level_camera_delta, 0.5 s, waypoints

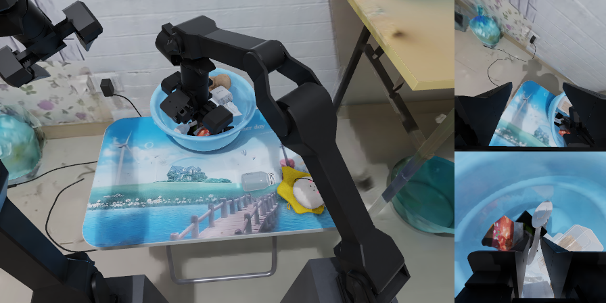R -80 521 502, -7 99 10, -71 -12 70, 19. L -328 342 500, -14 83 54, 78 -25 58, 86. Camera 578, -1 79 61, 100 1 0

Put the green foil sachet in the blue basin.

R509431498506504505501 L500500500500500500501
